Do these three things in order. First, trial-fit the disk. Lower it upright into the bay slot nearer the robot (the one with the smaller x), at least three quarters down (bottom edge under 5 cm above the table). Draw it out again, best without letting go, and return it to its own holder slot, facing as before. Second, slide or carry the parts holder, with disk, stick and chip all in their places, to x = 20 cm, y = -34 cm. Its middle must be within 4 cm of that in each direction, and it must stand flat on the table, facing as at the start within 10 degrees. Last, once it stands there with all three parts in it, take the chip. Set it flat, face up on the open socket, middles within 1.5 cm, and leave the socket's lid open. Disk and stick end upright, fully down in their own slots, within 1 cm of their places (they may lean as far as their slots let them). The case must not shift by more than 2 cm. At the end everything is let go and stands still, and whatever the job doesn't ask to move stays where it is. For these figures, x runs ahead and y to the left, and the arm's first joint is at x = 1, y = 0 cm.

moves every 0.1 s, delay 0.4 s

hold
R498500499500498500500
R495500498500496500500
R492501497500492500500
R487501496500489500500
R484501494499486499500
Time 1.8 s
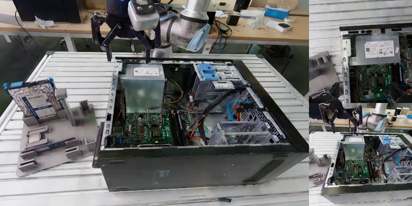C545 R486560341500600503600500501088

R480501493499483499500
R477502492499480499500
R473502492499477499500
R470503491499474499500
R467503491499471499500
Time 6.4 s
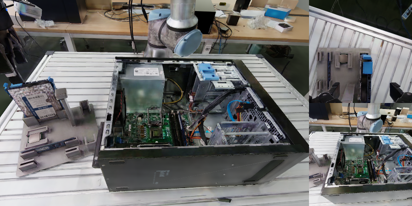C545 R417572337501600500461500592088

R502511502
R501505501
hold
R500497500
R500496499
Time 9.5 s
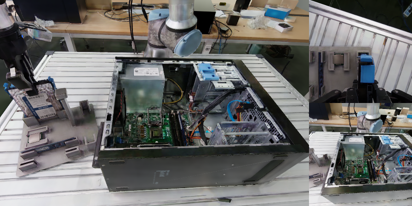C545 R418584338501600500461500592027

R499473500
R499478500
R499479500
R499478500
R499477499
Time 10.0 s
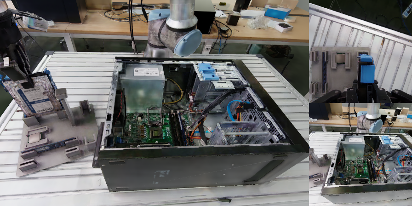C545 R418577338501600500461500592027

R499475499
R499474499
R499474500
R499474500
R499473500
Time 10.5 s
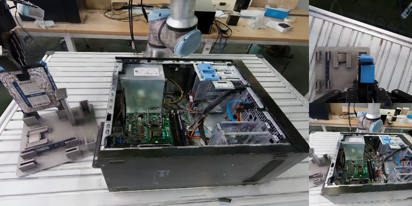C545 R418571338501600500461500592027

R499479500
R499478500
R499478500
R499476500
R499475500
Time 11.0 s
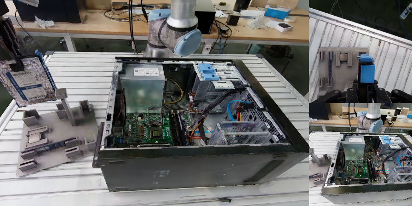C545 R418563338501600500461500592027

R499474500
R500474500
R500474500
R500474500
R499479500
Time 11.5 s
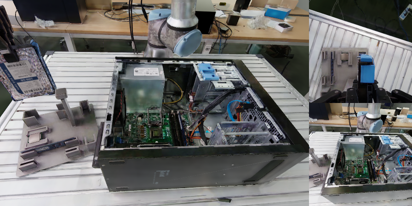C545 R418557338501600500461500592027

R499479500
R499478500
R499476500
R499475500
R499474500
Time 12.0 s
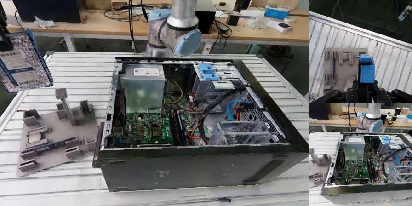C545 R418550338501600500461500592027

R500474500
R500473500
R500473500
R500478500
R499485500
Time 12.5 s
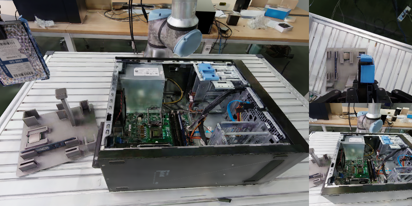C545 R418543338501600500461500592027

R499490500
R499494500
R499496500
R499498500
hold
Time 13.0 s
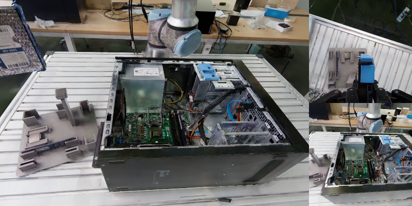C545 R418537338501600500461500592027

hold
hold
hold
R503500497
R512500490500501500490
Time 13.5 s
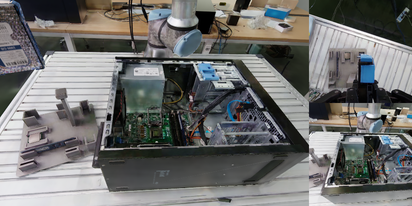C545 R418536338501600500462500592027

R525500478500502500490
R543501465499504500490
R562501452499505499490
R581501442499506499490
R600502436499507498490
R618502434499508498490
R596502449499506498490
R607501452499507498490
R619501455500508498490
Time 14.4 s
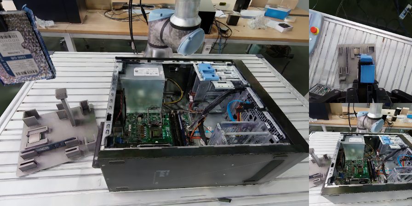C545 R431536327501600499465501594027

R597501466500506499490
R613501468500507498490
R626501473500507498490
R603501481500506498490
R616501486500507498490
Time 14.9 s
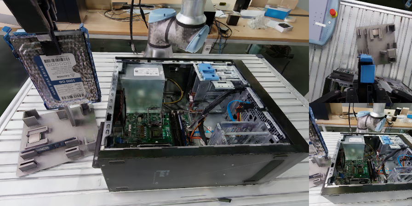C545 R467537309503600498473502596027

R624501492501507498490
R636501499501508498490
R609501502501506498490
R609501508501506498490
R604501514501506498490
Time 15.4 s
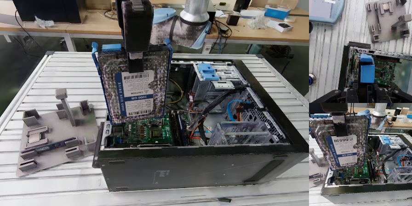C545 R500536303505600498480503598027

R603501518501506498490
R597501521501506498490
R582501520501505499490
R561501517501504499490
R540501512
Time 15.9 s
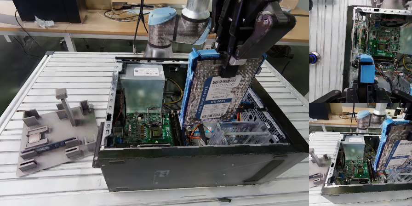C545 R531536304506600499486502599027

R523501508
R512501504
R506501503
R503501501
hold
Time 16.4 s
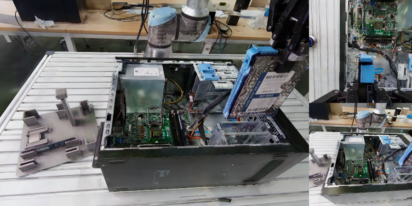C545 R554536310507600499491502600027

hold
hold
hold
hold
hold
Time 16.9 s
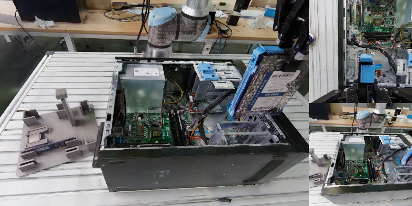C545 R556537310508600499492501600027

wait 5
R500511499
R500531497
R499542496
R499538497
R499528498
R500517499
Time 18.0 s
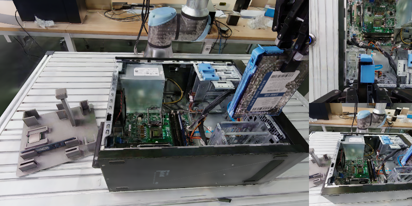C545 R556538310508600499491502600027

R500509500
R500504500
hold
R500498501
R500497500
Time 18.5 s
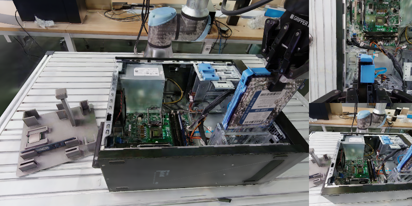C545 R556547309508600499491501600027

R500497500
R500497500
R500497500
R500498500
hold
hold
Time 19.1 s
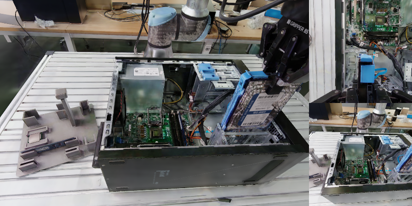C545 R556548309508600500491501600027

hold
R498500500
R496500500
R495500499
R495501499
R496502500
R497502500501500501490
R498504501
R499505501500500502490
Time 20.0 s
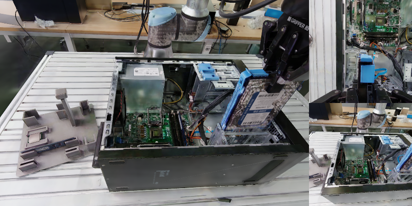C545 R555547309508600499491501600027

R500507500
R500509500
R500510500500500502490
R499511501
R501513502501500503490
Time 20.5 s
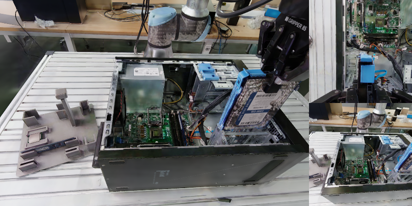C545 R554547309507600499491501600027

R503515502502500503490
R500500500500500500490
hold
hold
hold
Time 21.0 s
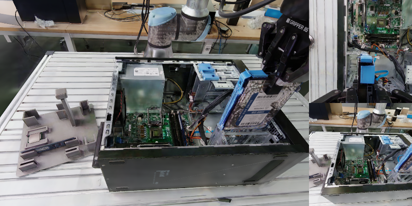C545 R554548308506600498491503600027

hold
R499494500
R500488500
R500483500
R501479500
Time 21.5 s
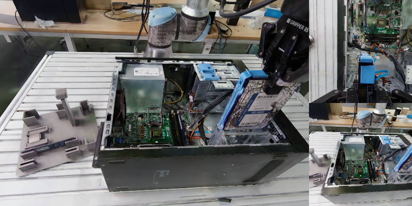C545 R555548308506600498491503600027

R501478500
R501483500
R501488500
R501493500
R501497500
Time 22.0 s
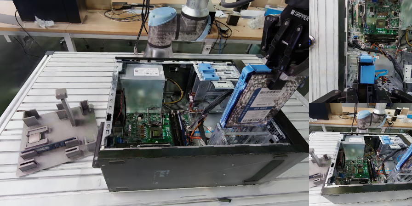C545 R554543308506600498491503600027

R501499500
hold
R500501501
hold
hold
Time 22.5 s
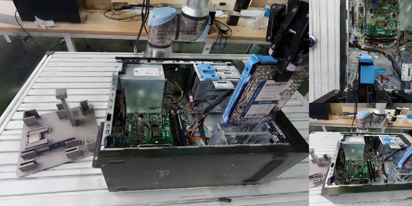C545 R554540308506600498491503600027

hold
hold
hold
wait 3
R499504500501500497490
R498513501502500492490
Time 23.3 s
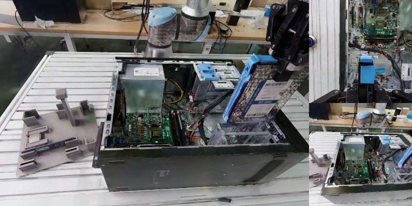C545 R554541309506600498491503600027

R498517501503500490490
R498515501502500491490
R499510501502500494490
R499506500501500496490
R499503500
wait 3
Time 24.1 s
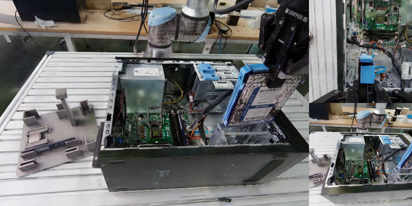C545 R554544309514599500491501600027

hold
hold
hold
R500501500
R500502500499500500490
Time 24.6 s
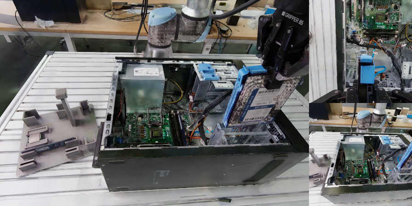C545 R554545309515599500491501600027

R500503500
R500504500
R500504500498500500490
R500504500
R500504500
R500503500
R500503500
R500503500
R500503500
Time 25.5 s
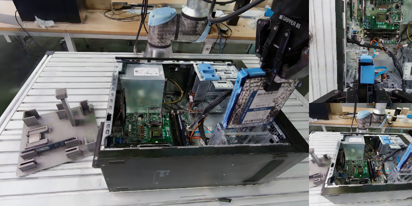C545 R554546309515599499491502600027

R500504500
R500504500
R500504500
R500503500
hold
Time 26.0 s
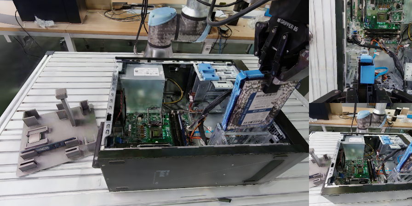C545 R554547309515599498491503600027

hold
hold
hold
R498500500
R496500500
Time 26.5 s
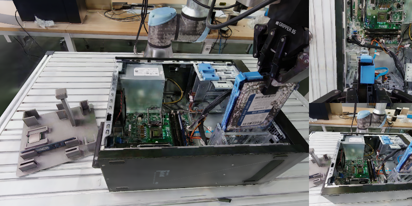C545 R553548309515599498491503600027

R496500500
R496500500
R496499500
R497499500
R498499500499500502490
R500500500
R501500500499500504490
R503500500499500504490
R503500501500500504490
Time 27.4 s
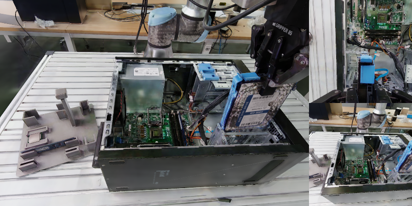C545 R552548309515599498491503600027

R504501500500500504490
R503501500500500503490
R504501500500500503490
R504501499500500503490
R504501499500500503490
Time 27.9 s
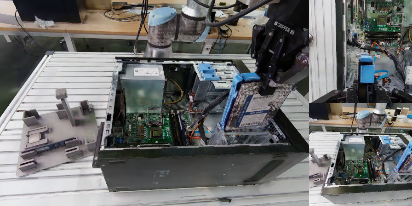C545 R553549309512599498491503600027

R504501499500500503490
R504501499499500503490
R504501499499500503490
R503501499
R502501500
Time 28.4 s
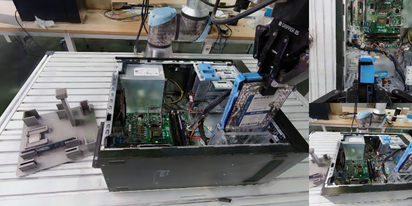C545 R554549309508600498491503600027

R502501500
hold
hold
hold
hold
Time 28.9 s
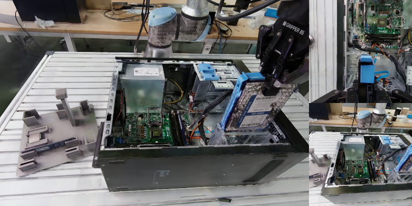C545 R554549309506600496491504600027

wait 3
R500501500500500501490
hold
R500502500
R501503500500500502490
R501504500
R502505500
R502505501501500502490
R502505501
R501504502
